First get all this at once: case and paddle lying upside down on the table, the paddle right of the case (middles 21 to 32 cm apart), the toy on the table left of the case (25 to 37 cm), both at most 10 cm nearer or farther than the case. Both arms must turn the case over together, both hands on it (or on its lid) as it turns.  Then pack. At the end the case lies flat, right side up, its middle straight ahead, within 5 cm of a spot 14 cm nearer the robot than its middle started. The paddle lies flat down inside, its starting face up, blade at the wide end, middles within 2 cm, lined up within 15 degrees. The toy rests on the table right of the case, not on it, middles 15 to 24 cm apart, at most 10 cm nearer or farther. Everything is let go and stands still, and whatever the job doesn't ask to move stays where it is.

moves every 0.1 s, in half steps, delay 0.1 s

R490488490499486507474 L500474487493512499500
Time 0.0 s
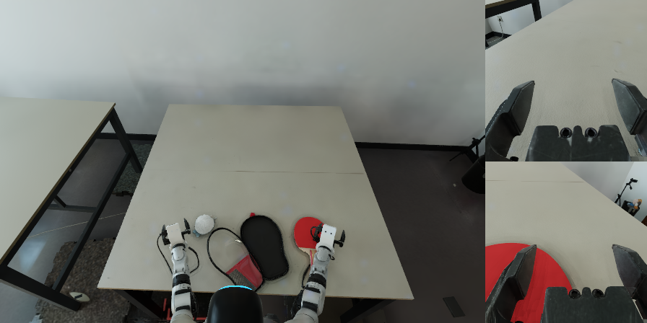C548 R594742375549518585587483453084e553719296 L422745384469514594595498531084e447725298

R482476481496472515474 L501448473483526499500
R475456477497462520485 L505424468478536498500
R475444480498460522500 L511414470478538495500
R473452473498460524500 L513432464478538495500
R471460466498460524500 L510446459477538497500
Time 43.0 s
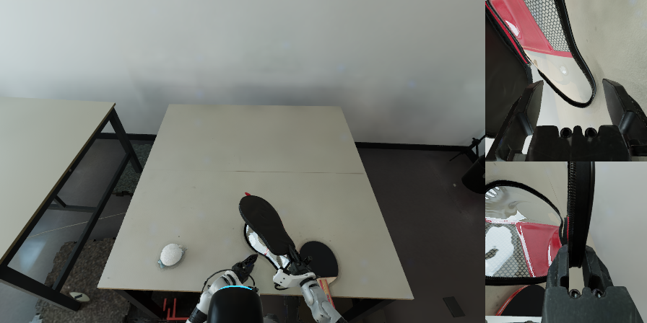C548 R538716342469515594540413527014e575702260 L511741341569532565477595477064e453735274

R505484507 L528492497505504497500
R502482507 L524490496505504497500
R502482507506500502490 L519488495504504498500
R502482507507500501490 L517486495
R503484505506500499490 L517486495
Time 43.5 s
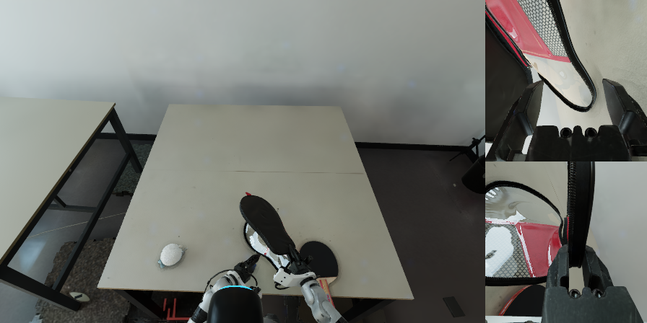C548 R539715342469515594541413528014e575702260 L513742342569532565477595478064e454735275

R500484503 L517486495504504495500
R500490503 L517486495504504495500
R499494502 L512488494
L508492496
L504494498
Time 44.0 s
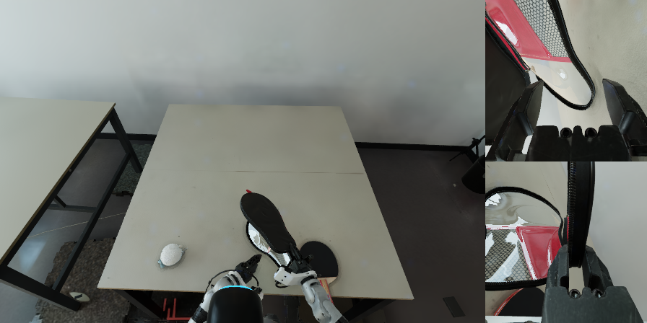C548 R539714343469513594541413526014e575702260 L514740341571530564478595479064e455735276

hold
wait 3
L516502515
L535506530
L544516541
L543524539
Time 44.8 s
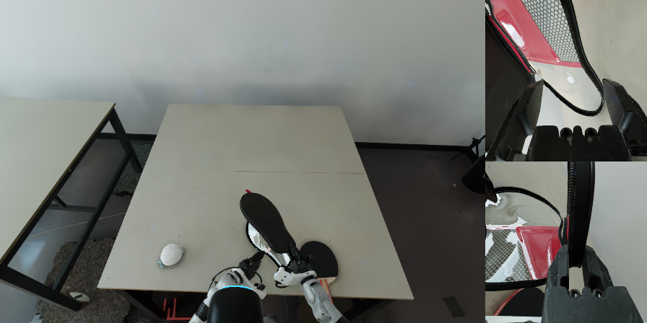C548 R539713343469513594541413526014e575702260 L521739346571528564479596481064e459735281

L543526539
Re500500500 L526522526e517490529
L526522526
R500500500499502507490 L500494516499498492460
R500500500497502513490 L483466512501498483460
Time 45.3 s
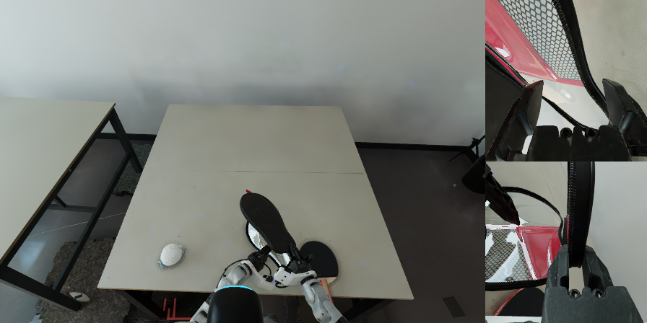C548 R539713343469513594542413525014e575702260 L526742352571529564479596480051e462733286

R498502499497502510490 L476466504503500484460
R497508497494500511490 L481450505506502479468
R489510494493496512490 L483452502505502481478
R478504492493492515490 L482452501505502481483
R478504492494490511490 L490464500504502485486
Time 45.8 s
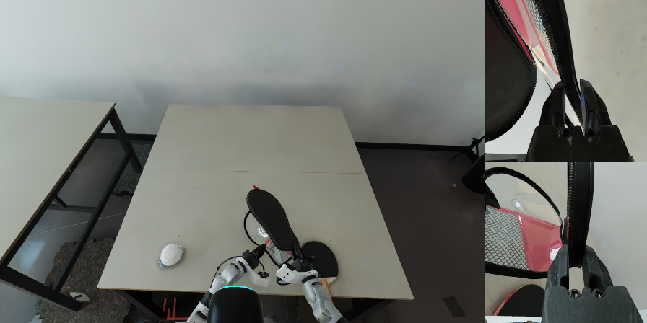C548 R541712344474510596549416522014e574703260 L520736353572521566490598481015e460733286

R483510492491492508490 L492464501506502487486
R486514492491494508490 L493464499507502488487
R488516493491494508490 L492462501507502488490
R488520493489496507490 L493464502507502488490
R489520491489494507490 L493464502507502488490
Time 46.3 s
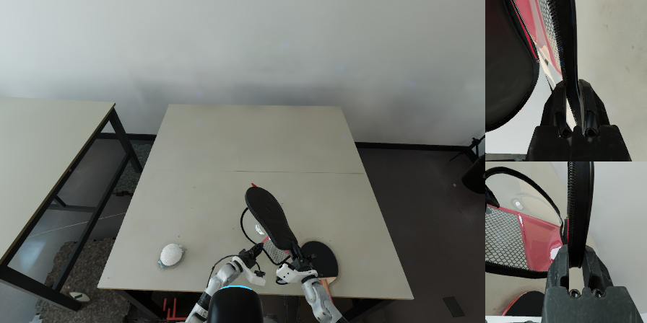C548 R540711344472508596552418522014e574704260 L518732353573516566495598481013e458734285

R491520492488496506490 L493466502507502488490
R491520492488494506490 L492464501507502488490
R489516494491494505490 L494468501507502488490
R489512494495496503490 L499472502508502491490
R489506494497496503490 L500476503506502492490
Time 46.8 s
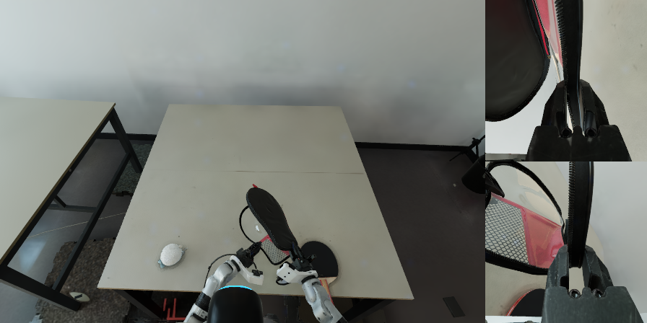C548 R541712344472511595554420525014e574704260 L516730353574513566499598482012e457734285

R491502495e503492503 L503478503505502494490
R493500497e503492503 L503478503507500495490
R491500498 L503478503507500495490
R491500498 L503478503507500495490
R491500498 L503480503507502495490
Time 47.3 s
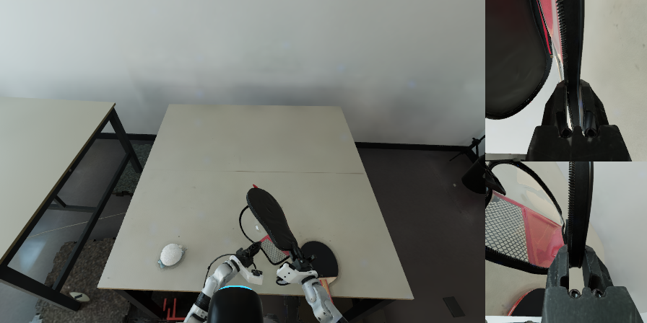C548 R541713344472511595554420525014e574704260 L516729353574512566500598482012e457734285

R491500498 L503480503507502495490
R490500497487500538490 L494484495506498499490
R493500497476506578490 L484486487505496504490
R491498495466508606490 L477482484505494509490
R493496497465510611490 L474476484507494511490
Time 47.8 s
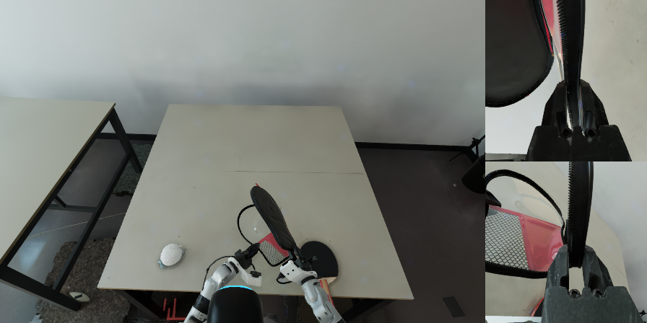C548 R541713343472511595580448529014e571708259 L513730351572515568497598481012e456734282

R491500498464510609490 L471472485508496512490
R491502498464510609490 L470470486508496512490
R493504497464510609490 L472466487510498513490
R494508498461508610490 L473464489509500515490
R494508498461508610490 L475458490509502515490
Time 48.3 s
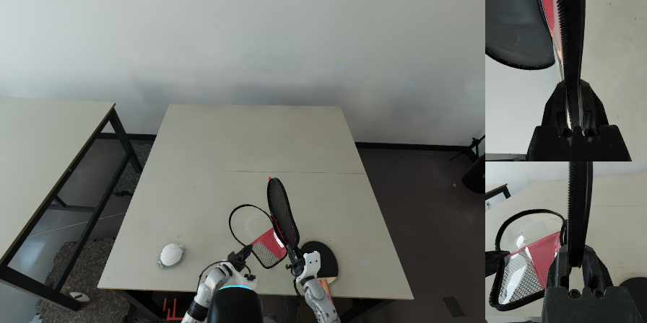C548 R541712344472510596589540522014e565718257 L505725348567521571486598485012e451734280

R494508498459508608490 L478456492507504513490
R491528495470506586490 L482480493508504509490
R487546494477504564490 L484504495509504508490
R484562495484502546490 L484524495511504506490
R483564496485502542490 L485526496511504506490
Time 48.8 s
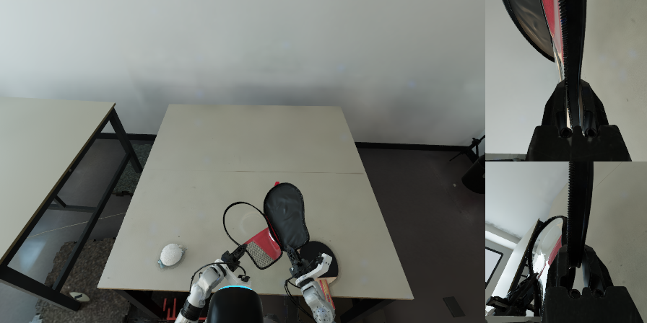C548 R539718343471507596551586509014e558724256 L500724347566522572478597490012e447733280

R487548497487500526490 L491518498507504503490
R488546496488500521490 L494516498506504502490
R488544496488500521490 L494514498506504502490
R487548497487500526490 L491518498505504504490
R488534498490498515490e473516502 L496508499
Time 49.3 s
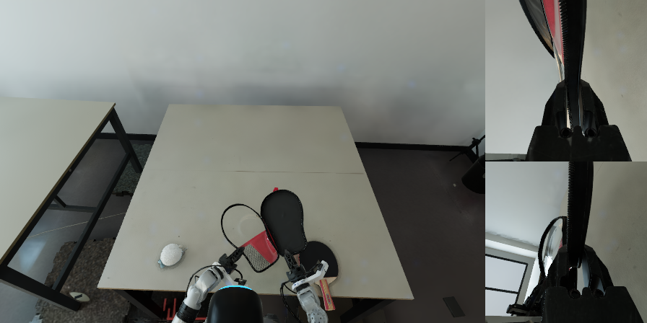C548 R538725342472504596534594506014e553727254 L499728347566522571474597494012e445733277

R488532498490498512490e473514502 L497508497504502501490
R490526497491498511490 L496508499
R488526498491496511490 L496510499503502503490
R488524498492496514490 L494510501
R486524499493496515490 L493512499
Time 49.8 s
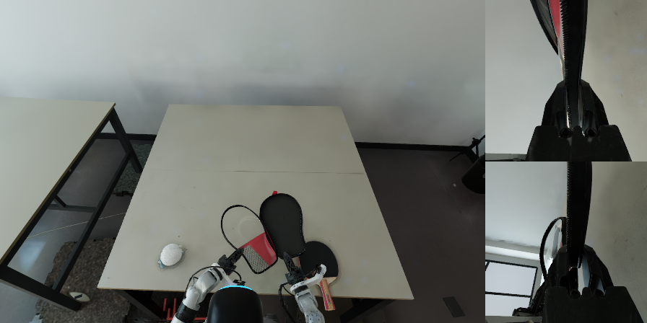C548 R538729342472505596526597502014e549729253 L499729347567521571473596497012e444733277

R484524497492496517490e473512504 L493514499502500501490
R486516499496496512490e473512504 L494512501
R487508500495496506490 L494510501
R487500500 L494508501
R487498500 L493508502
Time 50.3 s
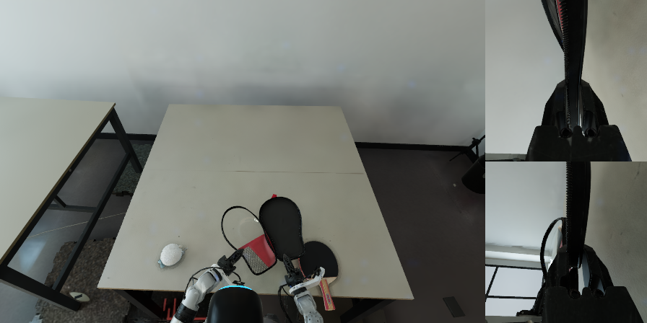C548 R538733342472506596519598500014e546730253 L498730346568520571473596499012e443733276

R487498500 L493508502
R487498500 L493508502
R489498501 L494508501
R490496500 L496506502
R492496501 L497504500
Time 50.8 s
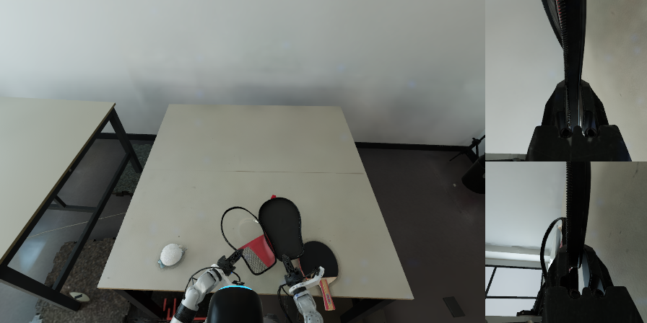C548 R537733342472508596519598498014e545730254 L498731346568520571473596498012e443733276

R493496499 L499504502
R493496499
R493496499
R496496499
R496496499 L500502500499500502540
R497496500 L500502500499500502540
R504502501 L501500498502502501535
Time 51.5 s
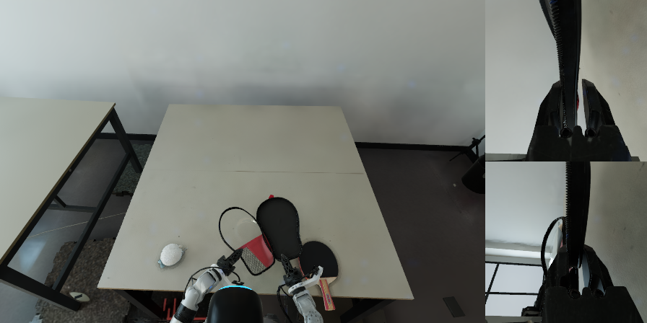C548 R534731341467503594516599502014e545730254 L497732347567522571472596497045e443733276

R517514504495508496490 L501496498503502500515
R516516503494506495490 L503494500
R512514502495504496490 L502496501
R507508501 L502496501
R506504499
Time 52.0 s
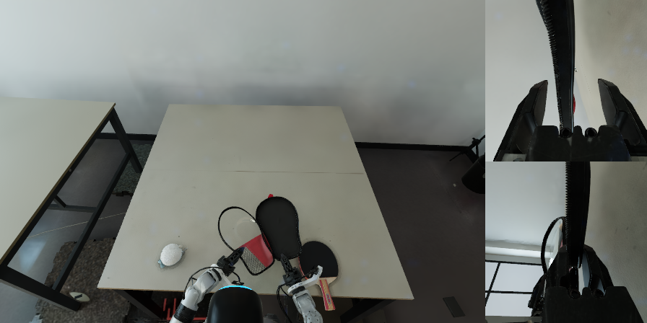C548 R536732342469506595518598500014e545730254 L498731346568521571472596498054e442732275

L481490479
L460484457
L462482462
L457474468501500498529
Re488506503 L447474467498500499529
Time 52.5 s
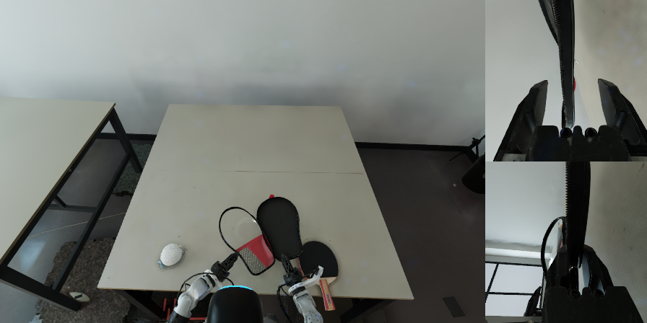C548 R536733342470506595518598499014e545730254 L492729341568521571472596498066e437730271

Re483506505 L430476485486500502517
L427474508478502502500
L437480518476500501500
R488510486 L433486523472498500500
R481518472 L428486529470498502500
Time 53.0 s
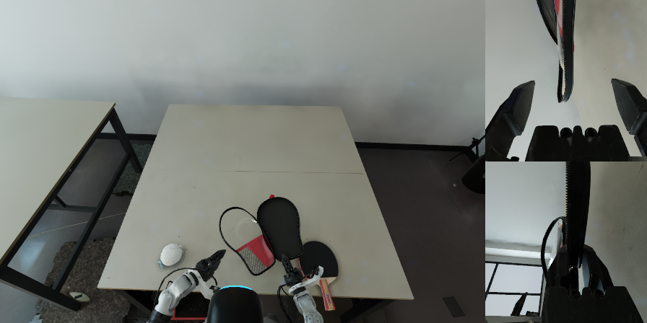C548 R536733341470506595519598499014e543730253 L478726340568533566469594485083e427721272

R476520466 L428486532472498503500
R474516466 L425486532470498502500
R472516465 L422486533469498503500
R474516466 L424486531472498503500
R471516466 L426488528470498502500
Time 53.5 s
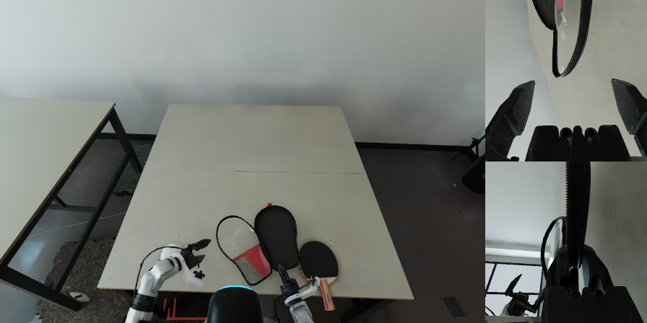C548 R532739333470507595519598498014e538729246 L463723348566549557464587467083e420711280

R469518462503498503490 L422488530469498503500
R469516465 L425486530472498503500
R458518456501490508490 L449494516452472477500
R449522449500484516490 L472502503431446452500
R457518461499486514490 L487496500444452458500
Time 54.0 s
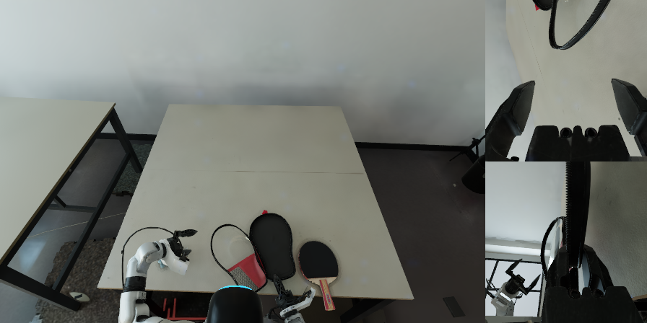C548 R525743323466505594515599500014e534726240 L452723352566559547483572433083e419703287

R454518461499486514490 L495486503444450455500
R448520453497484516490 L492488504436442449500
R456520459496486515490 L490490502449450459500
R453520457497486516490 L492486504445446456500
R449520451499486517490 L489484507439440451500
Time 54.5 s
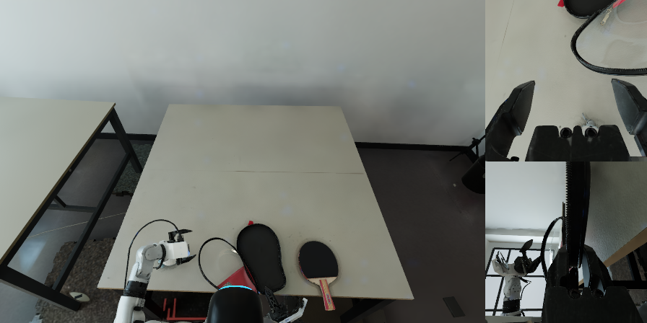C548 R518747316458502591507600501014e533723237 L452723352567558546525541412083e417702284

R455520456497488513490 L491486505449450459500
R472508477498492509490 L469488503463466478500
R486502492498498506490 L449486503477478494500
R492502494 L441486504480482499500
R492502494 L458490502487488500500
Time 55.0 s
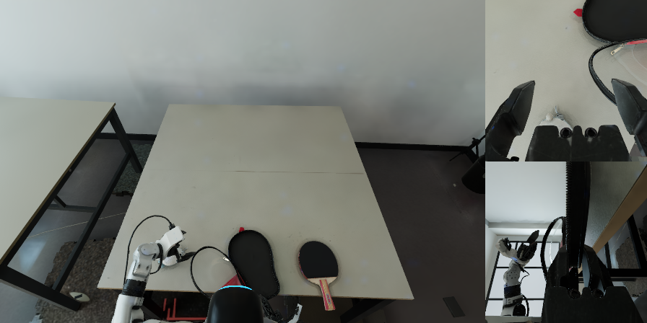C548 R513749311453501588502600500014e533722235 L446723352565561545552507415083e417699285

R493500497 L463492504490490500500
R493500497 L465490502492490501500
R493500497 L461490504493490502500
R497500497 L465490502493490502500
L468490505495490503500
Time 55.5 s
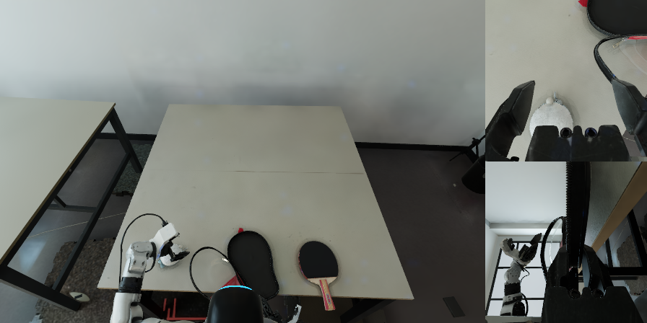C548 R513749311453501588501600499014e532722235 L441723351564565542556499417083e417697286

L469488503495490503500
L469490503496492502500
L470488502496492502500
L476488504499494502500
L482488503
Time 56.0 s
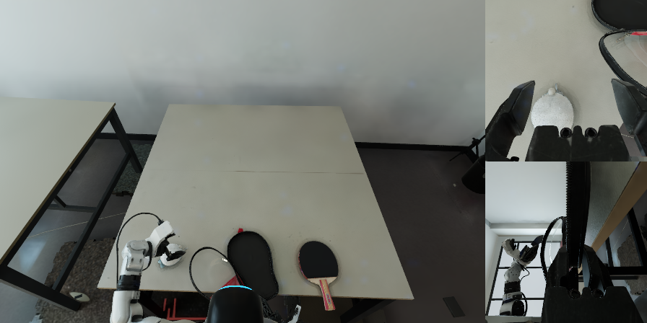C548 R513749311453501588501600499014e532722235 L438723351562567540558495419083e417696287

L486488504
L489488504
L489488504
L489488504
L491488505
L495492503
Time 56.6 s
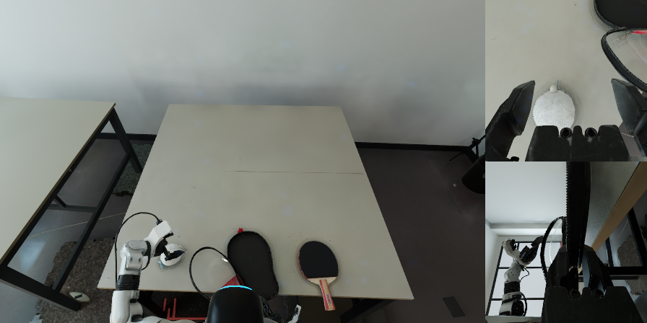C548 R513749311453501588500600499014e532722235 L437723351561567541559496419083e417696287

L496494502
hold
hold
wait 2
R495506491500498500490 L485514496497498503500
R491512482 L469528491495498506500
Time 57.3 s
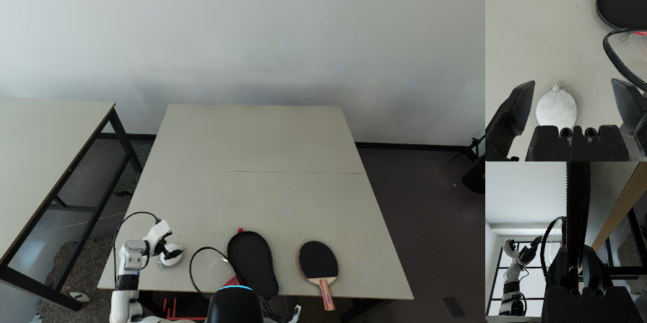C548 R512749310453501588500600499014e532722235 L435723351560568542560496420083e417696287

R488520477501496498490 L459540487494498508500
R488522480 L456542485492498509500
R491522485 L456544485492498509500
R493522492 L458546485491498508500
R495516496500496500531 L458546485491498508500
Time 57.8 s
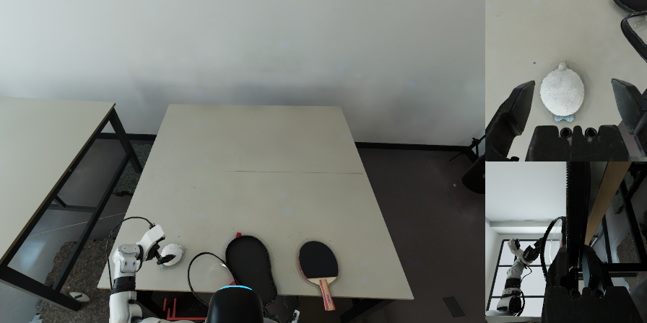C548 R511753307452500588500600500017e532722235 L425731349555573540562497421083e417697287

R497508497500498500531 L457548483490498510500
R497504497498498499523 L457548483490498510500
R497506497498498499505 L457548483490498510500
R510504478 L473532489492500507500
R521504458 L488520493
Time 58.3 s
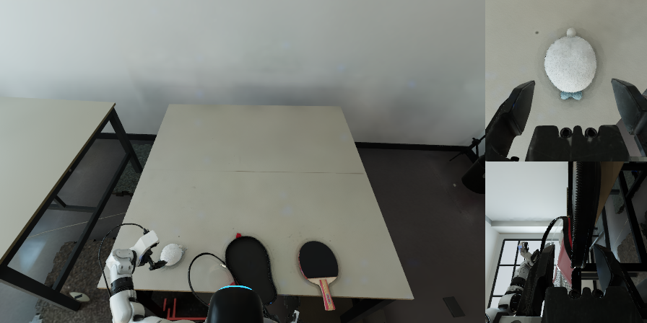C548 R511753306451499587500600501043e533721235 L417738346549578538563497423083e418698288

R539500454497500495515 L499510494
R549492465496500492515 L503508497e498490499
R565478493496502486509 L503506497e497488497
R571470516495504483500 L504506498
R576466530493504479500 L503506497
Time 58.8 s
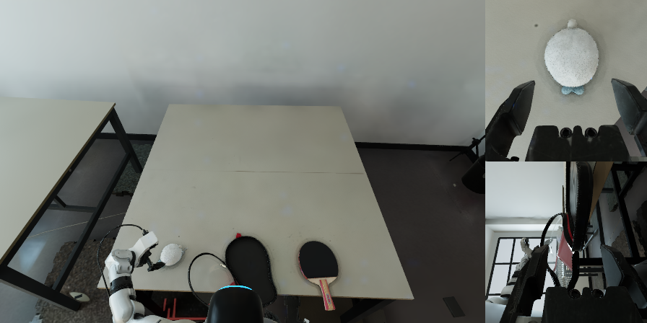C548 R521751301451505587506600497057e538717231 L417739346549579536562496422083e418697288

R553476520496504486500
R556476519496504486500
R564474523493506484500
R573468528493504479500
R555474524497504485500
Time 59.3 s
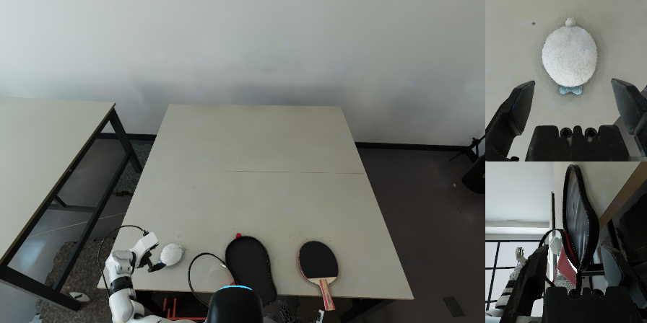C548 R533745306453515587517598492057e545714231 L417740345549579535563496422083e418697288

R549478519497504488500
R545480518497504488500
R545480518497504488500
R539482516499504489500
R534484512499502492500
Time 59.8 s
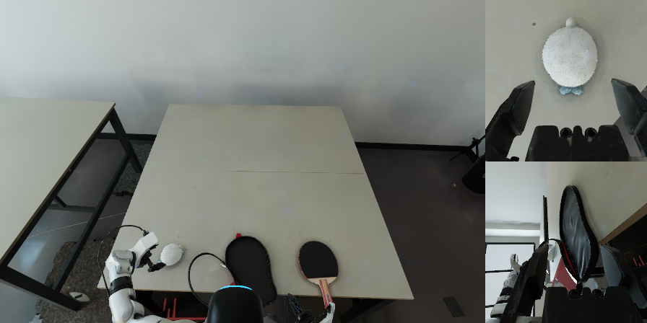C548 R541742309456521587523597489057e550713232 L417739345549579536563496422083e418697288

R530486511499502492500
R528488510499502492500e502506507
R528490510499504492500e498508506
R528490507499504492500
R528492507499502492500 Le498488499
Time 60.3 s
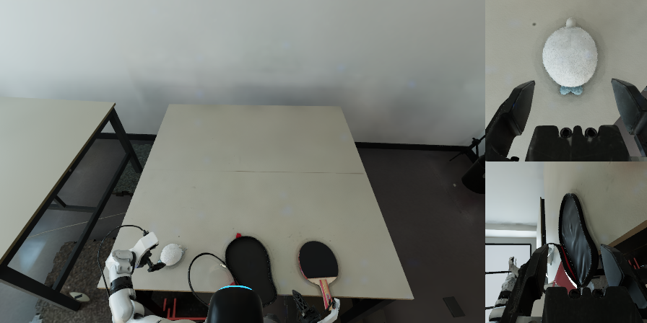C548 R544740311457523587527596488057e551713233 L417739346549579536562496422083e418697288

R523494506519492454500 Le498488499
R517496504539482416500
R516498503553474386500 L500506497
R513498503555470377500
R510498500556468376500
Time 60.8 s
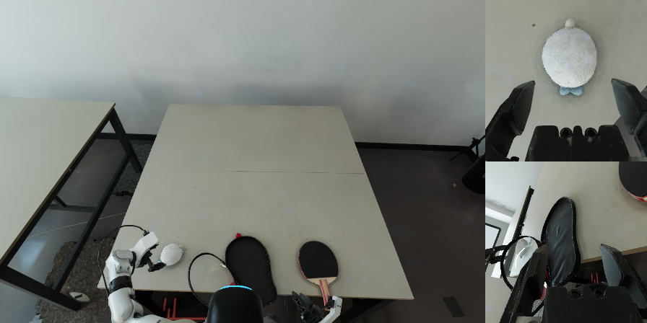C548 R546739311458523588576562521057e548715233 L417739346549579536562496422083e417696288

R507498501555468377500
R506498499536478416500
R506500499517490457500
R507500501506498487500
R507500501502500494500
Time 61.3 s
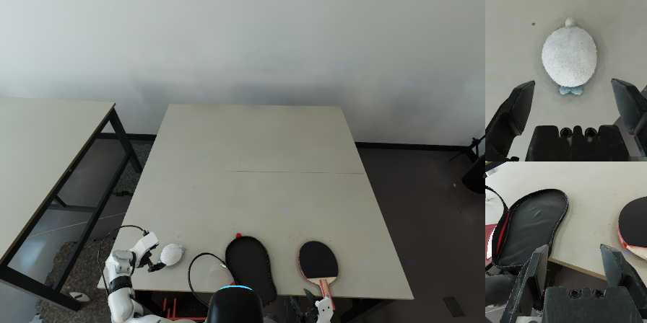C548 R545739311457524587590519539057e545716232 L417739345550579536562496422083e417696288

R509500502
R509498502
R509498502
R507498501
R506500499
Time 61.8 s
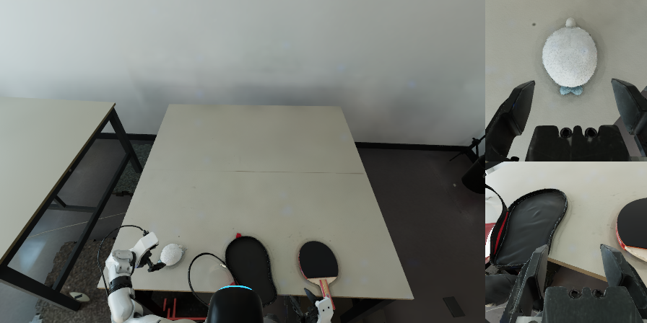C548 R546738311457524587590518539057e545716232 L417739345549579536562496422083e417696288

hold
hold
hold
hold
R492506529496492489460
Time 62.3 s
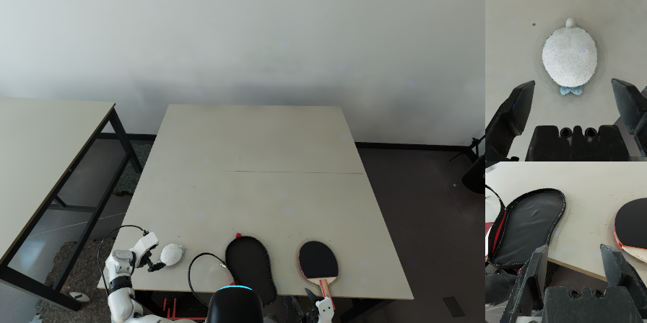C548 R547739311458524587590517539057e547716234 L417739345549579536562496422083e417696288

R485512557493486479460
R481516556491486480460
R479520555488486480475
R480524561488484477489
R480520553489484478500
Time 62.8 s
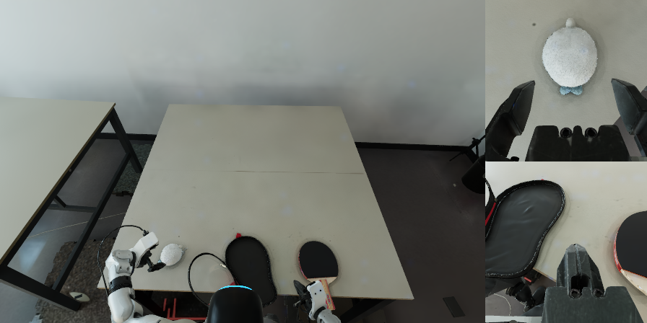C548 R543740326452535580586502550000e555720244 L417739345549579536562496422083e417696288

R478528549487488484500
R475534554483492486500
R476528545486494492500
R473536543483494492500
R470538550482494491500
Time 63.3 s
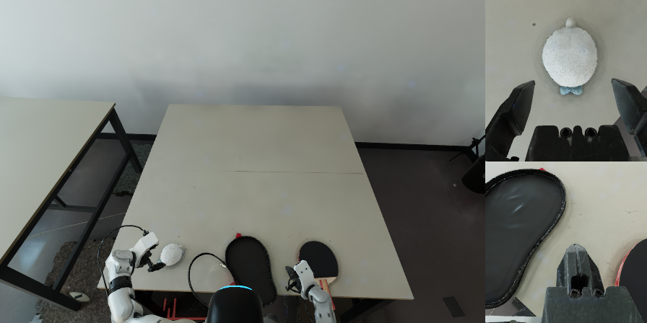C548 R537745337450546574583500556000e560723259 L417739345549579536562496422083e417696288

R476530542486494492500
R477534541483494492500
R475534547485494490500
R476526545486494492500
R475530528488496493500
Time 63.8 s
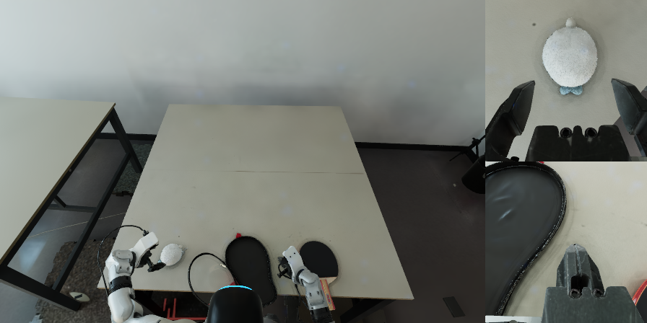C548 R532750347450555567580501560000e560724271 L417739345549579536562496422083e417696288

R471526520489496494500
R473516517494496495500
R478510505
R476506498
R477500500
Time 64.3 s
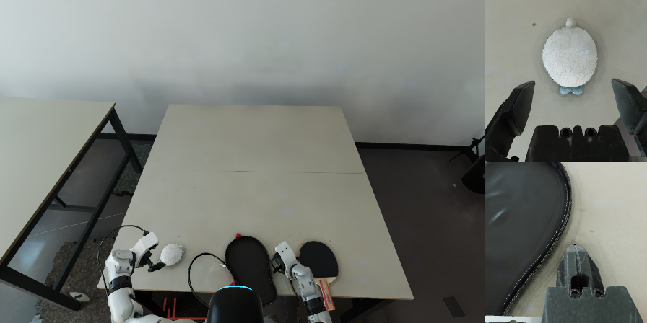C548 R527755348450560563579502561000e558725277 L417739345549579536562496422083e417696288

R479496501
R480494499
R480494499
R480494499
R477494500
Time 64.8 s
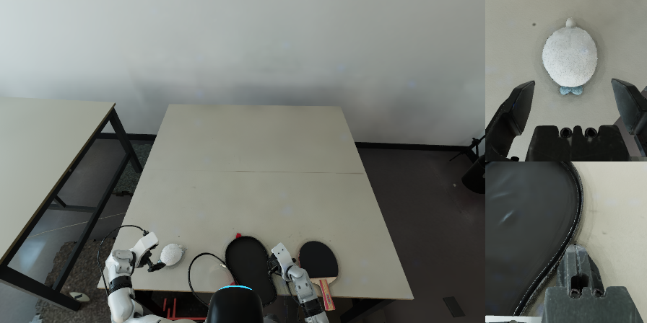C548 R525755347451560563579502561000e557726276 L417739345549579536562496422083e417696288

R476492498
R482492501
R489494504
R492494504
R492494504
